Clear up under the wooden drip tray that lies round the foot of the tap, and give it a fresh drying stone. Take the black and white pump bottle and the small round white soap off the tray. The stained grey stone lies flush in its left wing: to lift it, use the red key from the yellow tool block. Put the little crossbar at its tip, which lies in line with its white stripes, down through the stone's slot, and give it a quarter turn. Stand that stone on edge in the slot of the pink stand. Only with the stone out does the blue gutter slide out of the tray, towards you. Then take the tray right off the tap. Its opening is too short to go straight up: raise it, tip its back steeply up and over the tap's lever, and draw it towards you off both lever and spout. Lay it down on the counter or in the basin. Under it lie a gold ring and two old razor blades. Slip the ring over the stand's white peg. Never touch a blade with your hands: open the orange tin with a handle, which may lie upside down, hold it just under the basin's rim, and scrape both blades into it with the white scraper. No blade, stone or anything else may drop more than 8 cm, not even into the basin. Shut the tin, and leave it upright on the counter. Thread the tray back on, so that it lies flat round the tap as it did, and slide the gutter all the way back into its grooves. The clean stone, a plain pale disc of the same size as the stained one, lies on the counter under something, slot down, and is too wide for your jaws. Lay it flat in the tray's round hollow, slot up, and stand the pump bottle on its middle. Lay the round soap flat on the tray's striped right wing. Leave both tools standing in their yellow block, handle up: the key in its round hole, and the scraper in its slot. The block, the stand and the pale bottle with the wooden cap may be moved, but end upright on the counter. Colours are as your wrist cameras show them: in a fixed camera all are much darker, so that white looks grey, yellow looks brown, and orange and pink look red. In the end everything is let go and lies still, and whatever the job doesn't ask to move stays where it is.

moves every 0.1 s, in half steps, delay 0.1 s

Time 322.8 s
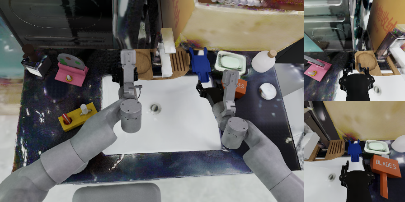C569 R579705345493551586600500508055e622647222 L500701355490551586599500511024e442674252

hold
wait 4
R500510516 L498508514
R498518529 L497516527
R497514525 L497514525
R495508521 L499510520
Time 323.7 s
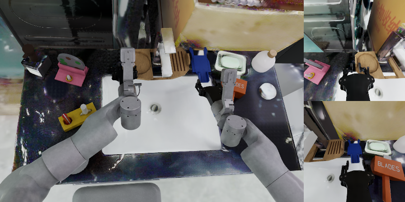C569 R578708348493551586600500508055e620650223 L499703358490551586599500512024e443673253

R497508521 L500510518
R497508521 L500508516
R498506516 L500508514
R498506514 L500506512
R498506514 L500506512
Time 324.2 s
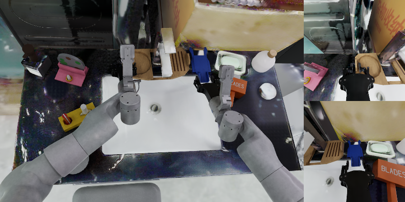C569 R578710352493551586600500508055e618653226 L498706362490551586599500512024e445672254

R498506514 L500506512
R498506514 L500506512
R499504508500498502460 L501504506500502502476e495490511
R499500504500498502460 L502500502500502500476e493490509
R502498502500500500460 L496498502500500500487
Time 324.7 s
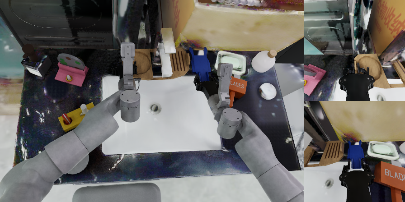C569 R577711354492551586600500509039e617655227 L499707364490551586599500511006e445671256

R502498502500502500462 L498498502500500500495
R502498502500502500462 L498498500500500500495
R500500502500500500462 L500498500500500500495
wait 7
R500484484
R502470467
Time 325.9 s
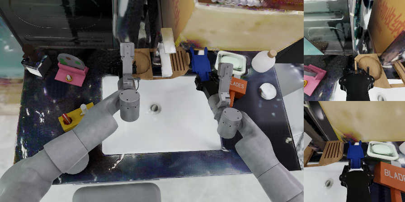C569 R577710353492551586600501509039e618653226 L499707364490551586599500511006e445670256

R507476447
R509490430
R507500429
R507502429
R509500424
